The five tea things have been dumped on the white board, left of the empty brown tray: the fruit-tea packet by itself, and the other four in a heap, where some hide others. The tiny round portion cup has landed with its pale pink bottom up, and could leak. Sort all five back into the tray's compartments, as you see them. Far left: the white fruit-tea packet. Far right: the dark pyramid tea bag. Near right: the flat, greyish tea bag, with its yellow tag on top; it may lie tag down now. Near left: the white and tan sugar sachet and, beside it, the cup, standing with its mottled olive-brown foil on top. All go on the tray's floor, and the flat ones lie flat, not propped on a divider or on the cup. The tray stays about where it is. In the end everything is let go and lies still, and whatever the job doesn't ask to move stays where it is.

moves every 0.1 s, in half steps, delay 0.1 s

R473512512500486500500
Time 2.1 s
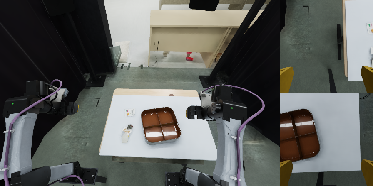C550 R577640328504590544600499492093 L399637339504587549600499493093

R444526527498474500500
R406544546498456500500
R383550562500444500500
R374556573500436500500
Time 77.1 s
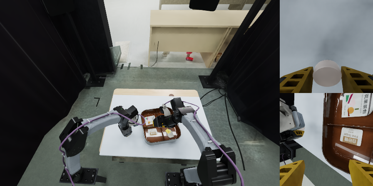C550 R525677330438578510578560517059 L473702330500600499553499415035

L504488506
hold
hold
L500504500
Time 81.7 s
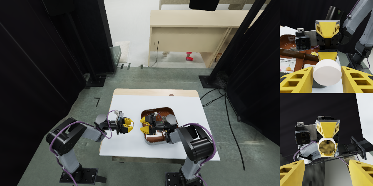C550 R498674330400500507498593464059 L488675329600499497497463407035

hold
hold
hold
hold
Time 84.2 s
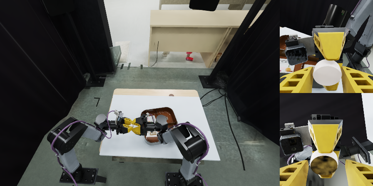C550 R484675329400501505499593463047 L488675329600498496496464407035

R499498506502502500492
R500498502502500500492
R500500500502500500492
R500500498502500500492
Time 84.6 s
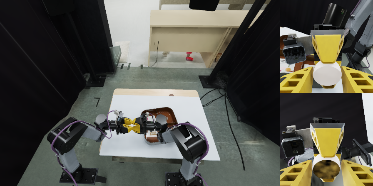C550 R484675330400501506499593464036 L488675329600498496496464407035

R500500498502500500492
R500500498500500500495
R500500498500500500495
R500500498500500500506
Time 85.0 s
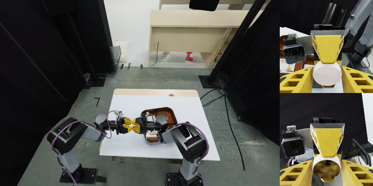C550 R484675330400501506499593464035 L488675329600498496496464407035

hold
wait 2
L500500500500500500518
L500500500500500500518
L500500500500500500511
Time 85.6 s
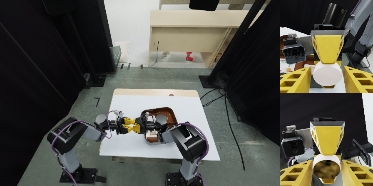C550 R484675330400501506499593464035 L488675329600498496496464407047

hold
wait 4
R534502497501498492500 L464500503
R564506495503496486500 L430500504500498502500
R579510489509488463500 L388494509494484521500
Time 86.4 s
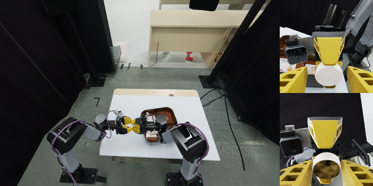C550 R485676330400503507500593464035 L485676331600498498497464407053

R581514481513478445500 L367482499489476539500
R566524468514468431500 L367472495487468555500
R569538458509464417500 L371500493472464567500
R580546449508462403500 L363532498455454580500
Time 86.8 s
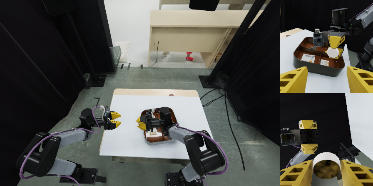C550 R493676333402521507518594472035 L468666336599508514516469406053

R596542444511462393500 L342528501449440591500
R603534439516460384500 L321510497452434598500
R611532434516456378500 L310502488452432602500
R614534428512456379500 L305504478449430607500
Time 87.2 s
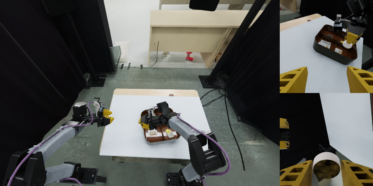C550 R500681334416554502552583481035 L453665344588534533544467417053

R612536428508458385500 L305512468445430605500
R601540431503464393500 L320518461446438597500
R596536446504470401500 L342526457449446585500
R591536464508476409500 L378532460455460564500
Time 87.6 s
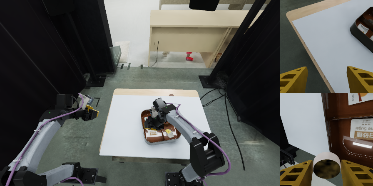C550 R512686327456590497590544501035 L427659348548571551582485444053

R588542476511478415500 L403532468462468549500
R571566484507486435500 L440526473473480532500
R557590485502492452500 L466518475482490520500
R541602485497498470500 L484512479489496509500
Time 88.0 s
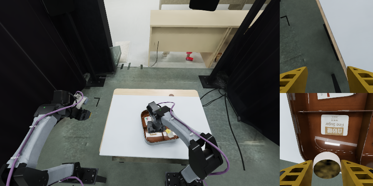C550 R521693324490600500599510513035 L413661346522587545592498460053

R523594492499500484500 L493508485492498505500
R506574501503500494500 L497504488494500502500
R500564504 L497504488494500502500
R498554502 L499504490
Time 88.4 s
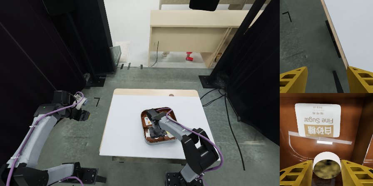C550 R526706321500600498599501514035 L412662344518588543592500461053

R498548502 L499502494
R498534502
R500522500
R502514496
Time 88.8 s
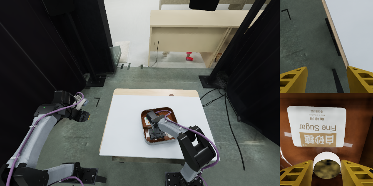C550 R525712322499600500599501514035 L412663343518589542592499461053

R503512492
R505512490
R507512487496500496500
R505510490496502496500
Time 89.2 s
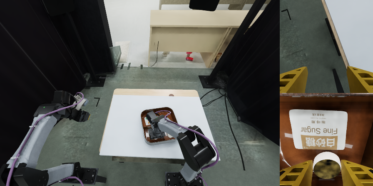C550 R525713323499600501599501515035 L412663343518589542592500461053

R503506494
hold
hold
hold
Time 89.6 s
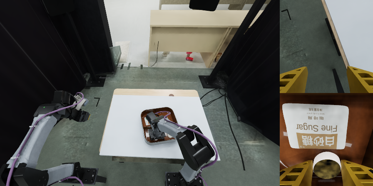C550 R526714322500600500599500515035 L412663343518589542592500461053

hold
R502500500500502500514
R500498500500500500510
R500498500500500500505
R500498500
